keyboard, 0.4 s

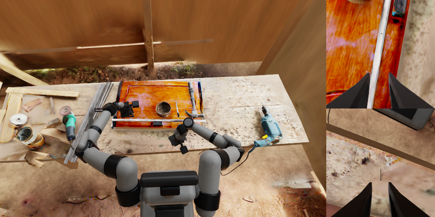R 83 1195 451, 2 100 0, -90 1 -43, 23. L -222 1096 624, 43 90 8, 17 1 -99, 27. Camera 1234, -1 85 52, 100 1 0

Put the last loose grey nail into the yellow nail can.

R> f22 s5
